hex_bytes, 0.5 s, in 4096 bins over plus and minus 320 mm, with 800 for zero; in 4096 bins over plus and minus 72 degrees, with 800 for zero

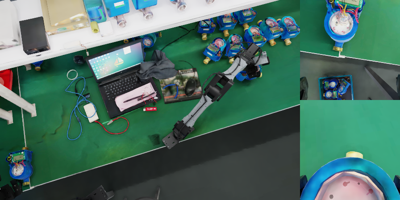R 650 1181 625, 74 67 3, 9 -5 -100, 94. L -622 1026 -46, -16 92 36, 89 -3 46, 98. Camera 1274, 0 94 34, 100 0 0

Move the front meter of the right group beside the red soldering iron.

76B8183F69D087A7027288689678D46A3796B13000
